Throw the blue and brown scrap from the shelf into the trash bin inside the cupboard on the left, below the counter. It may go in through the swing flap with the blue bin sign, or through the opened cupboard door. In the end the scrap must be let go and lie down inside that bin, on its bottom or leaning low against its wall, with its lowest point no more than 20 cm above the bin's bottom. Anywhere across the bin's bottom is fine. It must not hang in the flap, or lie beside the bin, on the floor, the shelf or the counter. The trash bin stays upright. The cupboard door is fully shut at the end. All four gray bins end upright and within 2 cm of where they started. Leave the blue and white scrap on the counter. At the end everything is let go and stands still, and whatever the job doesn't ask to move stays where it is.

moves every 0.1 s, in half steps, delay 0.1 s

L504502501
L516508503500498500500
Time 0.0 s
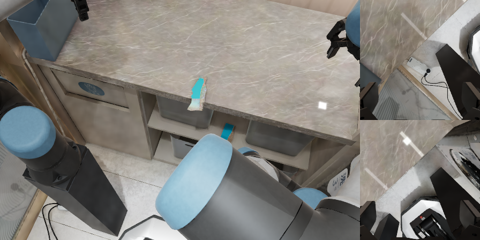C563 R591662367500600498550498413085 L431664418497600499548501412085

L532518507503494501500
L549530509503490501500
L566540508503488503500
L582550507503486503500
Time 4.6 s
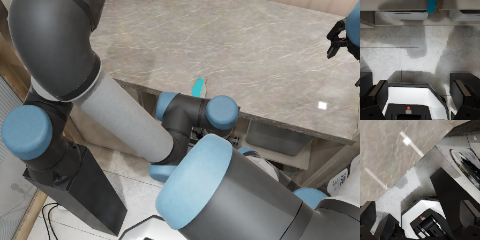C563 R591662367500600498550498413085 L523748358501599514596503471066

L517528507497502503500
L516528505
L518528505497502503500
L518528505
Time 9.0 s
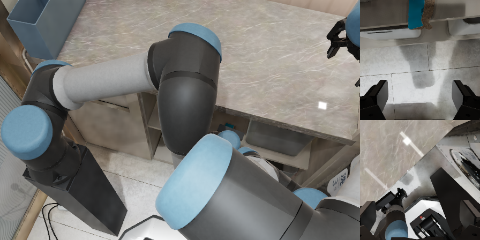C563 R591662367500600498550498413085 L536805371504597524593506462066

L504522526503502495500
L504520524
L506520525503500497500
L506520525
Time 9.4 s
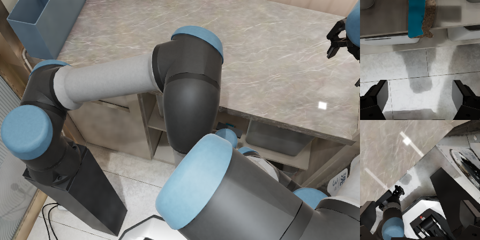C563 R591662367500600498550498413085 L536809375506597525592504462066

L509522527505500496500
L509520527
L507522527505502496500
L507520527
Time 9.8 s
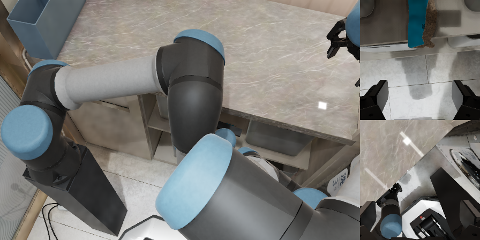C563 R591662367500600498550498413085 L537813379508596527592503461066

L507522527505502496500
L506518525
L506520525503500497500
L508520525503500497500
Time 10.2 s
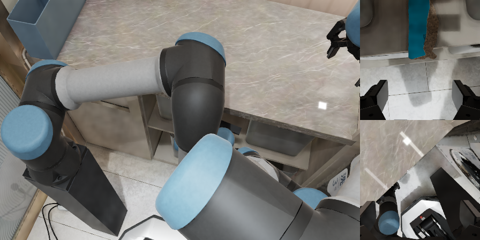C563 R591662367500600498550498413085 L538816384510595530592503461066

L510524524504500494500
L510524524505502496500
L510524524505502496500
L511522526
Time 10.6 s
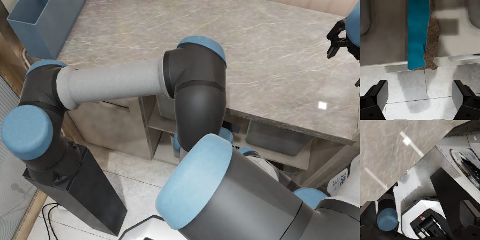C563 R591662367500600498550498413085 L540820388512594532592502460066

L508522525505500496500
L507520523
L508520518505500496500
L509518516
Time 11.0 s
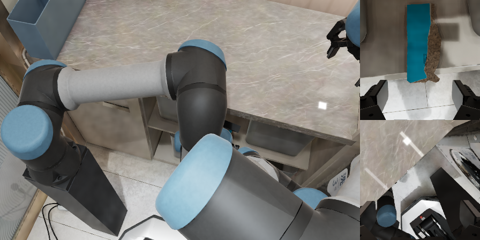C563 R591662367500600498550498413085 L541824391514593535591501460066

L509518514505500496500
L509516514
L506516513503500497500
L508514510503502497500
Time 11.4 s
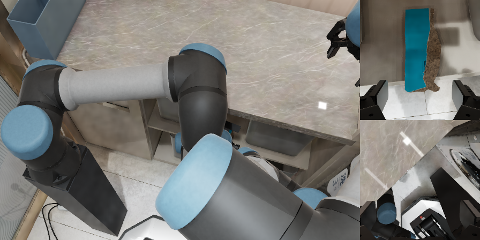C563 R591662367500600498550498413085 L542827394516592537591501460066

L505514509
L505512509
L504510507
L504508507502500499500
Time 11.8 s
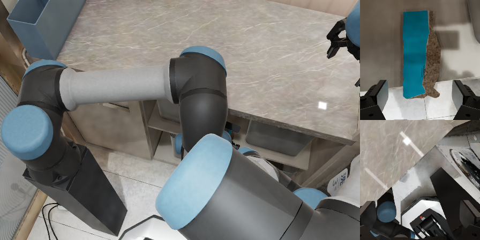C563 R591662367500600498550498413085 L543829395517591538591500459066

L504508507
L504508507
L504508505502500499500
L504506505
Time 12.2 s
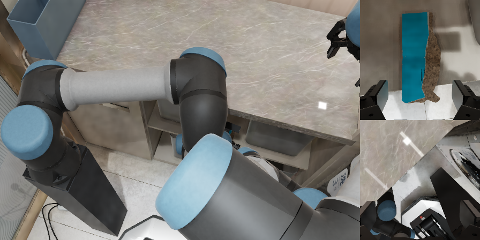C563 R591662367500600498550498413085 L544831396517591539591500459066

L501506504
L503506503
L501506504501500497500
L504506505
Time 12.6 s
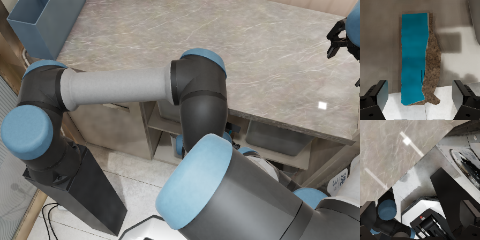C563 R591662367500600498550498413085 L544832397517590540591500459066

L502506506
L501506504
L501506504
L503504503
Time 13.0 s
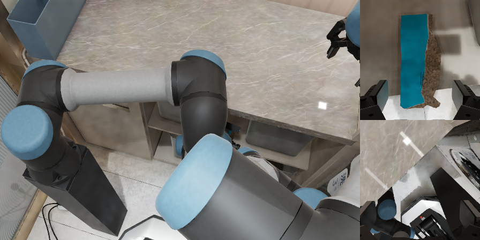C563 R591662367500600498550498413085 L544832397518590540591500459066

L504504505502500499500
L502506506
L501506504
L501504502
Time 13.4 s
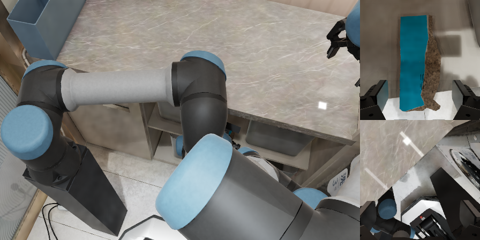C563 R591662367500600498550498413085 L545833398519589541591500459066

hold
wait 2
L504502507
L507504515
L507504516
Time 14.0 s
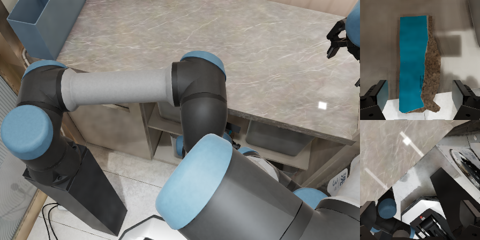C563 R591662367500600498550498413085 L545834398519589541591500459066

L507506515
L506504513
L506506513
L504504513500502500500
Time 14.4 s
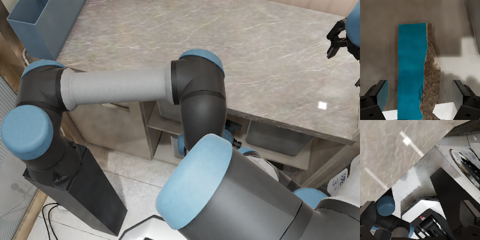C563 R591662367500600498550498413085 L547834401519589541591500459066

L503508510
L502508506
L501510502
L501508502
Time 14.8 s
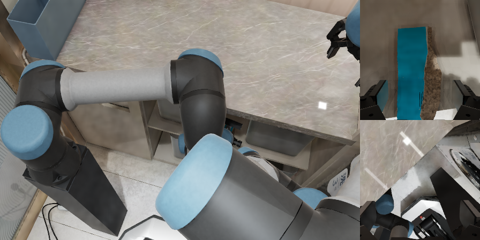C563 R591662367500600498550498413085 L547835403519589541591500458066

L501508502
L501508504
L501506502
L499506503
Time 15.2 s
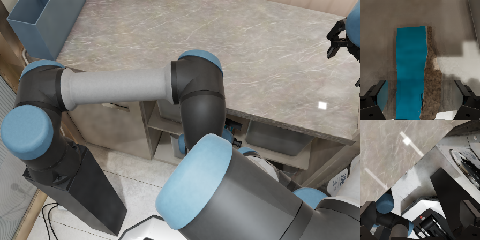C563 R591662367500600498550498413085 L548837403519589541591500458066

L500504500
L500506500
L500506500
L500506500
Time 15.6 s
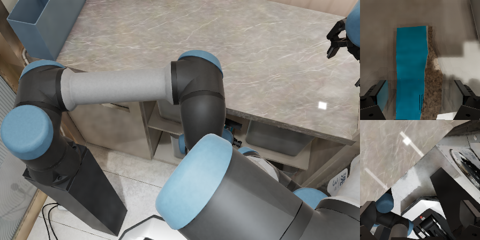C563 R591662367500600498550498413085 L548838403519589541591500458066

L500506500
L501506502
L501506502
L501506502
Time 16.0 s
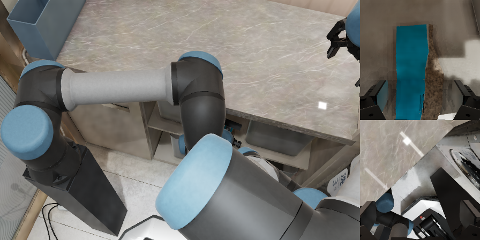C563 R591662367500600498550498413085 L548839403519589541591500458066

L500506500
L500506500
hold
hold
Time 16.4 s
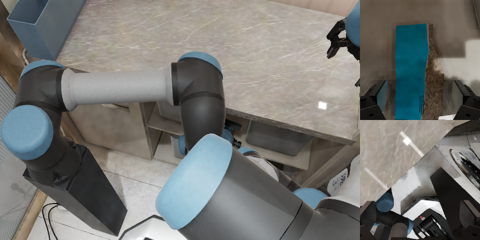C563 R591662367500600498550498413085 L548839403519589541591500458066

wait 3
L500502500
hold
hold
L498500501500500500460
L498500501500500500460
L500500500500500500460
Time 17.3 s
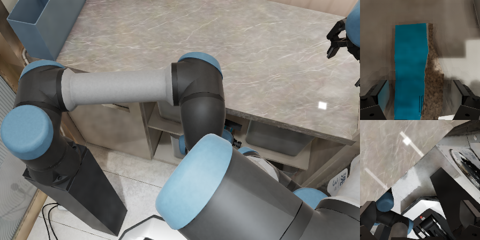C563 R591662367500600498550498413085 L548840403519589541591500458056

L500500500500500500460
L500502500500500500460
L500500500500500500460
hold
